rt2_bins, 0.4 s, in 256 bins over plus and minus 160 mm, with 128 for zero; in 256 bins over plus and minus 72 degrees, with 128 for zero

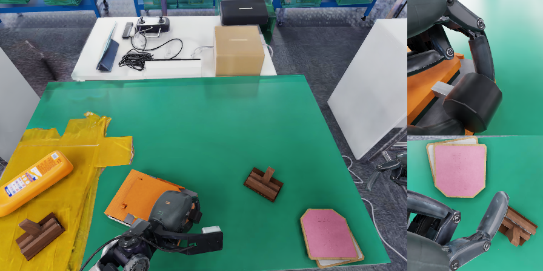R 291 -343 354, -47 53 -70, 88 31 -35, 63, tips 91 120 71, 58 149 148, 33 95 74, 11 104 76, -11 113 68. L 352 -5 88, 13 -42 -90, -82 47 -34, 29, tips 47 -126 89, 4 -134 148, -10 -96 73, -31 -98 75, -50 -97 68. Camera 153 -23 734, 59 -2 -81, -2 -100 1

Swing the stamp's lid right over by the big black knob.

0 128 128 128 128 128 128 105 128 128 128 128 128 128 128 128 128 128 128 128 128 128 128 128 128 128 127 127 128 212 128 128 128 128 128 128 128 128 128 128 128 128 128 128 128
